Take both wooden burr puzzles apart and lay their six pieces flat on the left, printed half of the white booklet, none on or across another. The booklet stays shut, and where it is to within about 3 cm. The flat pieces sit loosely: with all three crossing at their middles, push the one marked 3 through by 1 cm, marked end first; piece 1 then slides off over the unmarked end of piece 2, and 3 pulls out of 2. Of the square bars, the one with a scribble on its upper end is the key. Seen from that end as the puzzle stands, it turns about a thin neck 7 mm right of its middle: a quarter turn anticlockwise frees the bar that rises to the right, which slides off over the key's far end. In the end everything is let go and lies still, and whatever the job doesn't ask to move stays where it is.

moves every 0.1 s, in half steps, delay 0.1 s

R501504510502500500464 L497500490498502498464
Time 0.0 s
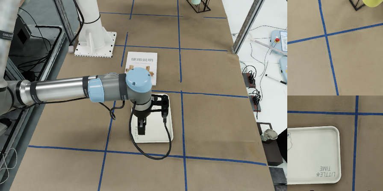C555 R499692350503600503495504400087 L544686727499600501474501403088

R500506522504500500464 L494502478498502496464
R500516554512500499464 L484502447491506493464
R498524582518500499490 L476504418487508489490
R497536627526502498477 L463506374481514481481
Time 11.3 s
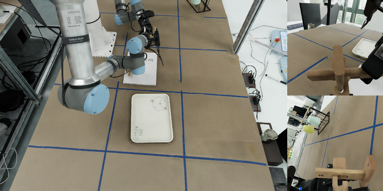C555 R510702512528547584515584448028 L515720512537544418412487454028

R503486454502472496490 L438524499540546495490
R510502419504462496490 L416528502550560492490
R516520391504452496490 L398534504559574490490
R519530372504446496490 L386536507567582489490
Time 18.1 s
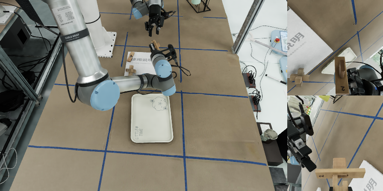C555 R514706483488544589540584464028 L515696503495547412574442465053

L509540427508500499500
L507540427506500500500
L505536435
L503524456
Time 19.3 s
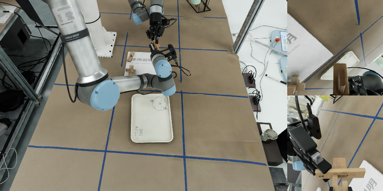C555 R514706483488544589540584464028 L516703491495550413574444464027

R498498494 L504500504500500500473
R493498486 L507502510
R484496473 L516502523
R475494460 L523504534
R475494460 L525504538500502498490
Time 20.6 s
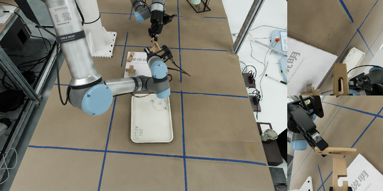C555 R508711478488552585561571465028 L514705501489553416541425447027

R478568522477458432490 L441520567502608371490
R478568522477458430490 L437520571502616363490
R478570522477458430490 L433522573501620358490
R478570522477458430490 L427526574503624353490
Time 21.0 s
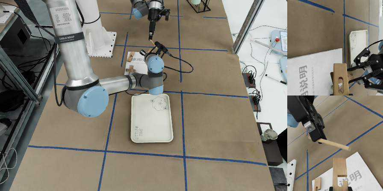C555 R506719481491563577584547471028 L508707508484561422478421442027

R480568522475458430490 L425530576503628349490
R482564521477462434490 L427550566503626351490
R483558519477464438490 L428568558503622355490
R485546515482472451490 L435588541504612369490
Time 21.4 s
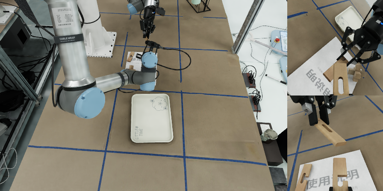C555 R504727484497571571596522482028 L502710513485568428429442459027

R489536511487476461490 L440604527503602381490
R492524507490484475490 L451614512503582406490
R494514504495490484490 L462616497503562428490
R498508502497496492490 L475602488503540454490
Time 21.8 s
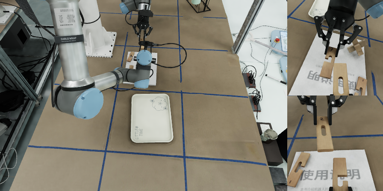C555 R502732485503575566600503492028 L494722516493575434401488498027

L485588483502522472490
L491560485501512486490
L495538488499506492490
L498520494
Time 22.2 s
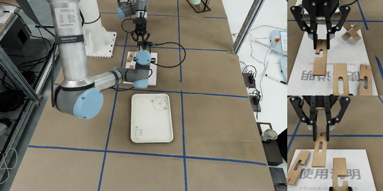C555 R502732485504575566600501492028 L492732515495576436400500507027

L500510496
hold
hold
hold
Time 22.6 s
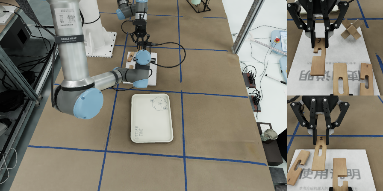C555 R502732485504575566600501492028 L492733514495576436400500508027

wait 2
R498504502 L502504498
R498510504 L502510496
R499526510 L503526490498498502490
R501542516502500500490 L505540486
R501550520 L505546484496498502490
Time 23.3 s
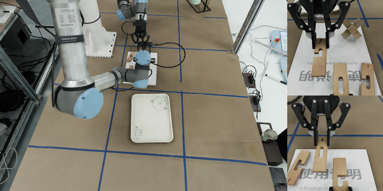C555 R502734486504575566600501492028 L493735514495576435400500508027

R501552520504500500490 L505546484
R501542516 L503536488
R501532512 L503524490
R501520508502502500514 L502516494498498500514
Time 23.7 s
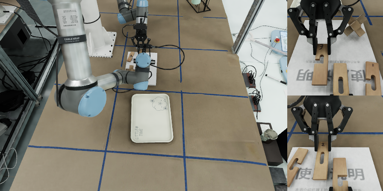C555 R502739488504574567600501492028 L493740512495575434400500507027

R500514504502502500511 L500510496498498500511
R500508502500502500511 L500506498498498500511
R500506500500500500511 L500504500498500500511
R500504500500500500509 L500502500500500500505
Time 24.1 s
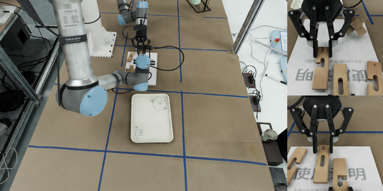C555 R502741489505574567600501492040 L493742511496574433400500507039

hold
hold
hold
R500492496500500500507 L500488506500500500508
R499482492500500500507 L501478508500500500508
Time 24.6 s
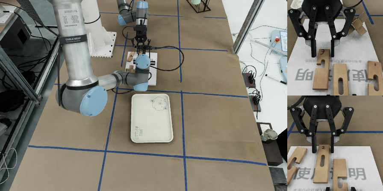C555 R502741489505574567600501492039 L493742511496575433400500507038

R494456478500508506507 L514444521494494498508
R489432463501516510507 L529416534488488495508
R476428452502532522500 L559392542475476488500
R464432443502548532500 L586376546465466483500
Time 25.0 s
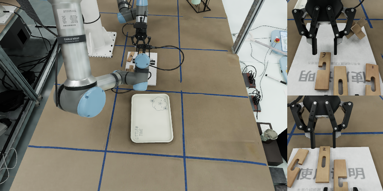C555 R501736486505574567599504488046 L495735513498572431400501504046

R451442437503564544500 L606372544454456479500
R441452432504578554500 L618374543450450476500
R432458429504588560500 L609390538452454478500
R428462427505594564500 L595408533458460481500
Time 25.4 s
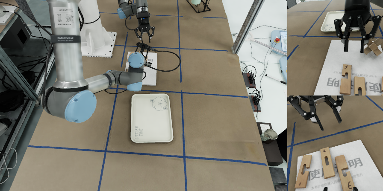C555 R495729478510574566590522462046 L507720518518558420402509485046

R426462425505596566500 L568434525471472486500
R424464425507598568500 L543458517479482492500
R424464425507598568500 L525476512488490495500
R424464425507598568500 L513488507494494498500
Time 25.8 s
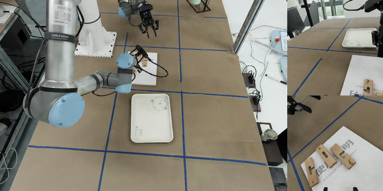C555 R487725470514576563564542435046 L514713520529548417404512474046

R426466427505596566500 L506496506
R428466427505592564500 L504498504
R437470437504582556500
R446474446504570548500
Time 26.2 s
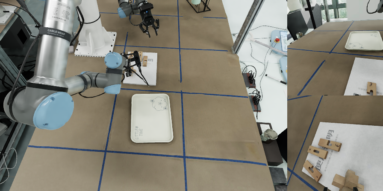C555 R478722462517579559520556420046 L515712521531546417405512472046

R461480461503552536500
R472486472502536524500
R483492483501522514500
R491494491501512508500
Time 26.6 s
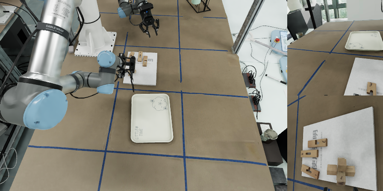C555 R472719456518581556490558419046 L515712521531546417405512472046

R496496494500506504500
R498498496
hold
hold
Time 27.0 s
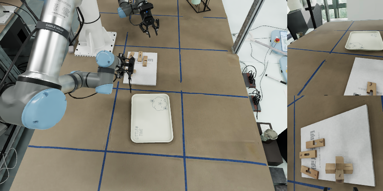C555 R472719455518581555487558419046 L515712521531546417405512471046

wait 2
R502508506
R505516512
R512544529502502500500
R517572545
R520584553504502500500
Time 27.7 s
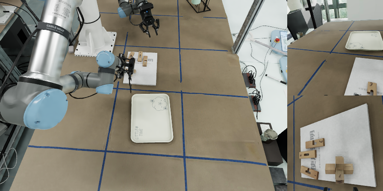C555 R472721457518581556486558420046 L516712521531546417405512471046

R520588557
R517568545
R513550533
R508530521502500498460
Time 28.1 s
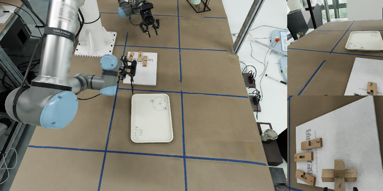C555 R474731463518580557486559421046 L516712521531546417405512471046

R505518514500500498460
R505510508500500498460
R502506504
R502504502500500500467
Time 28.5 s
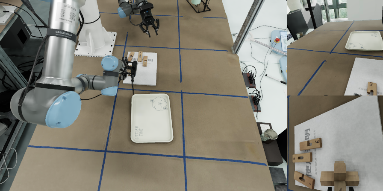C555 R475733465519580557486560421020 L516712521531546417405512471046

R502504502500500500480
R502504500500500500480
R502504500500500500480
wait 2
R504492502498502502490
R506480504
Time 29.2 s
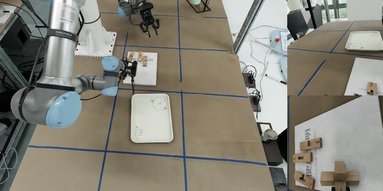C555 R475733465519580557486560421020 L516712521531546417405512471046

R523452518499512510490
R539424533499520518490
R569418559501536534490
R594420583499550546490
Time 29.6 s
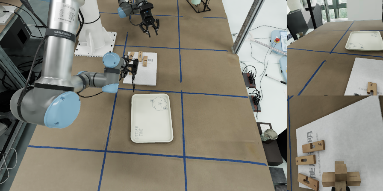C555 R478727467518581556479558422020 L516712521531546417405512471046

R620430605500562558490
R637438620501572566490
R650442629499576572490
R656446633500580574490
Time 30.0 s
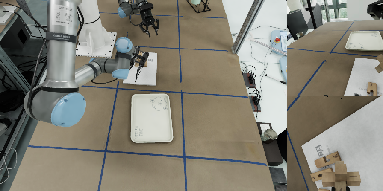C555 R492720480511585552446549432020 L516712521531546417405512471046

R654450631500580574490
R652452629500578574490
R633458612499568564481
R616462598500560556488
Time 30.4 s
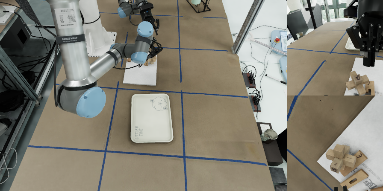C555 R508715494502587550418530451008 L516712521531546417405512471046

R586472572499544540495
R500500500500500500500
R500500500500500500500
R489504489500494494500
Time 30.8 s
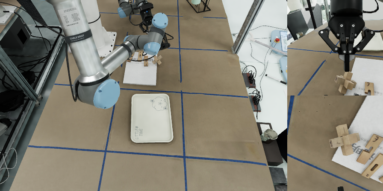C555 R517712502497587550407516467000 L516712521531546417405512471046

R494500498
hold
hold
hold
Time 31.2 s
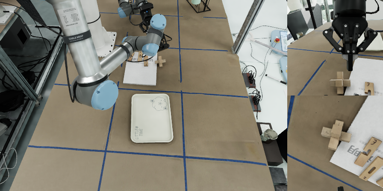C555 R516713501497587550408517465000 L516712521531546417405512471046

hold
R498494494502496496540 L502502498500498504500
R495488486503494490540 L502504498501494510500
R489476465506484475540 L508508493500488526500
